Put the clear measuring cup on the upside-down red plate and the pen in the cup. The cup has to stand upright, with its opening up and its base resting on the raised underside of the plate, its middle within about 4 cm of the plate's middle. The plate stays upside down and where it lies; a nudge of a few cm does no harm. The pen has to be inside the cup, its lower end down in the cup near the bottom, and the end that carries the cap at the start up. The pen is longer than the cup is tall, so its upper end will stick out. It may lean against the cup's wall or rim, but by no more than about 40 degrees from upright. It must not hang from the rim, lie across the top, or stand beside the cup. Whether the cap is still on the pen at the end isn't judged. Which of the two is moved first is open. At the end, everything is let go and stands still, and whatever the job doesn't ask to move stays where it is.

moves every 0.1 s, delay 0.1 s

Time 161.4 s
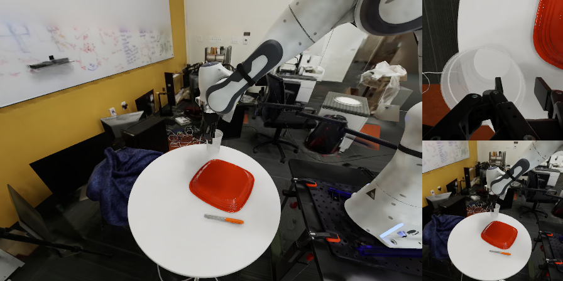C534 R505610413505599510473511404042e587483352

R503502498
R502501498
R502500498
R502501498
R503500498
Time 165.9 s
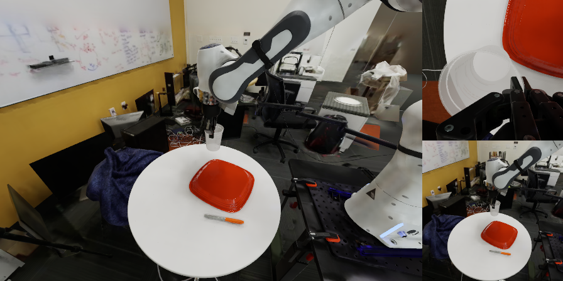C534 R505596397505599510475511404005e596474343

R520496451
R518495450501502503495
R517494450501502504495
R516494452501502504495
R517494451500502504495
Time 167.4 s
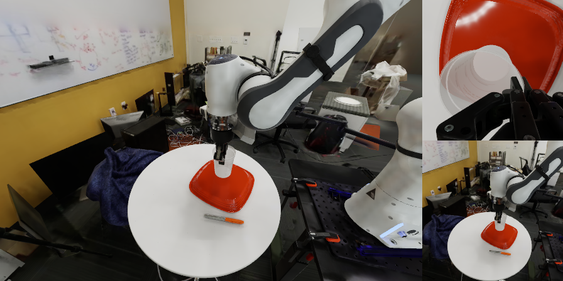C534 R514599360507599510475511404005e605466333

R504506489500502503495
R504507489500502503495
R503506491501502503495
R502505493501501504495
R501503495500501504495
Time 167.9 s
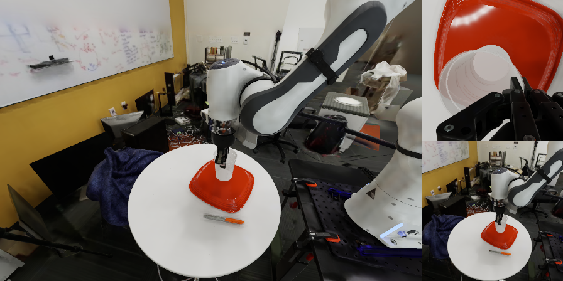C534 R515601357507599510474511404005e605466332

R501503496500501503495
R502502496500501503495
R502502497500501503495
R502501497500501503495
R502500498
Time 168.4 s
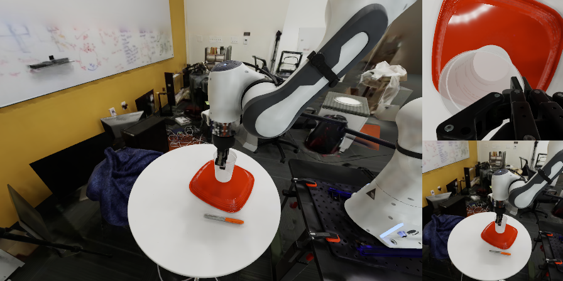C534 R515602357505599510474511404005e605466332

R502498498
R502496499
R502495500
R501496501
R501497501
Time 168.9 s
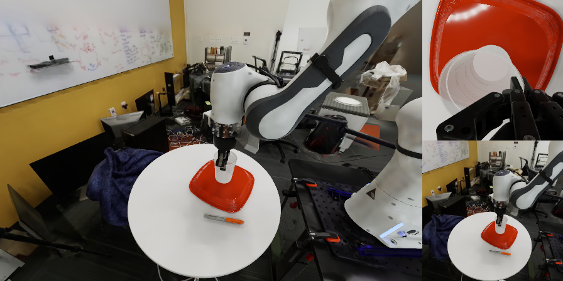C534 R515602356504599510473511404005e606466332

hold
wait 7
R500503500
R500506500
R500508500
R499510500
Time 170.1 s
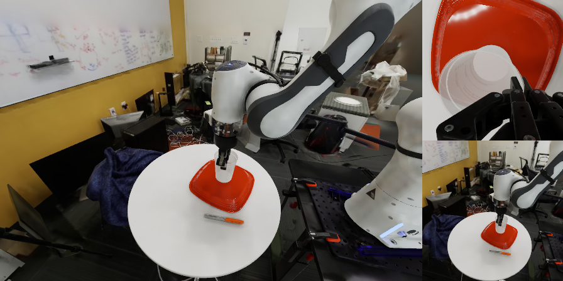C534 R516602356503599510473511404005e606465332

R498512500
R497513500
R496512501
R495510501
R495507501
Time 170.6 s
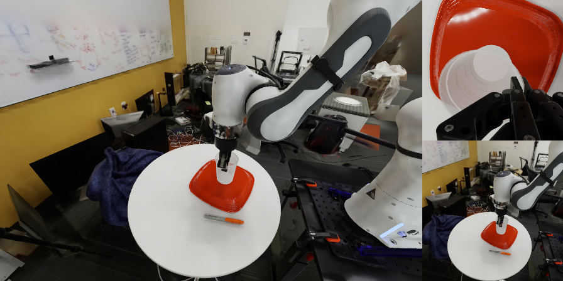C534 R517604356505599510473511404005e606466332

R495506501
R495505501
R496505501
R497504501
R500500500
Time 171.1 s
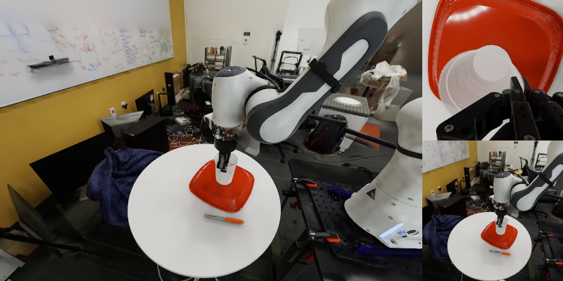C534 R516605356504599510473511404005e605466332

hold
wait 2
R500500500500500500526
R500500500500500500526
R500500500500500500524
R500499500500500500514
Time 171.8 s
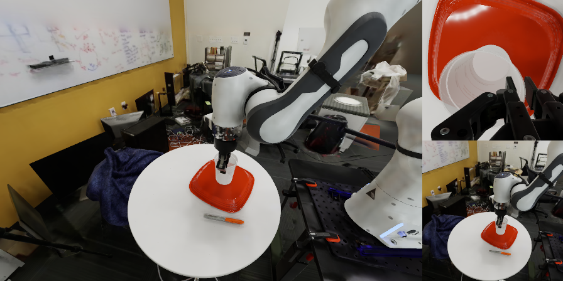C534 R516605356504599510473511404021e605466332

R500477499500500501500
R500456499500499502500
R506459485499498505500
R514469470498497505500
R520483466498497504500
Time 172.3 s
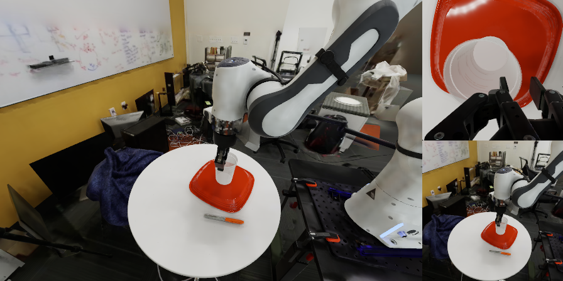C534 R514597354499599511474510404031e609464331

R523501462498497504500
R522513461498498506500
R521520462498498506500
R521523462498498506500
R519523462499497506500
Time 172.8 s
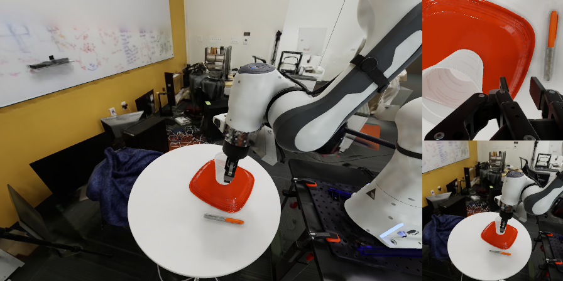C534 R519602342493599508477506403031e613462329

R517522465499497506500
R515527466499497506500
R514530469498498506500
R512531472498498506500
R509524481499499504500
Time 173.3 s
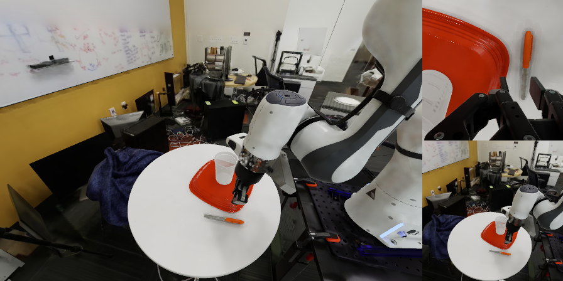C534 R525611329484598506480503402031e611463327

R506523488500499503500
R502520494500499503500
R501519496
R501518498500500502500
R501515498
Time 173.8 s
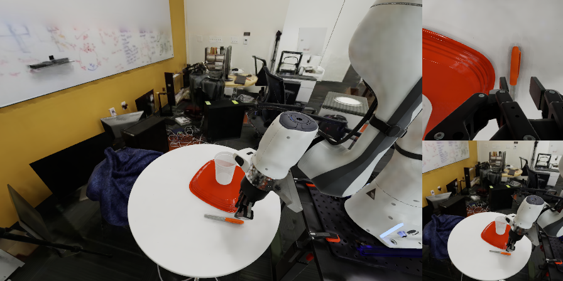C534 R527620324479598505482501402031e604466325

R501513499500500502500
R500511499
R500510500501499502500
R500509500
R500508500
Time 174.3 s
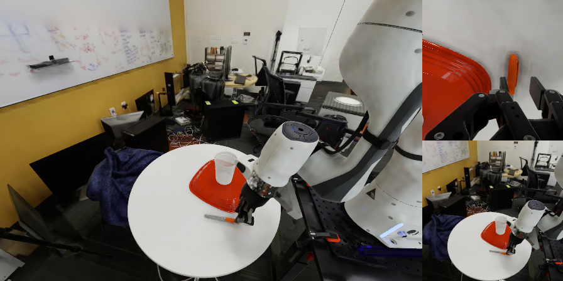C534 R527625322477597504482500402031e599469323

R500505501
R500502503
R499500504
R498499504
R498499503
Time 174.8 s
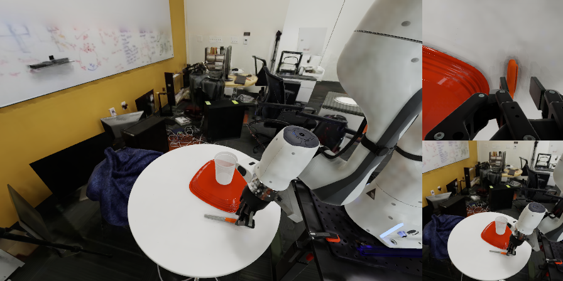C534 R528627322477597504483500402031e597470321

R498499503
R499499502
R499499502
hold
hold
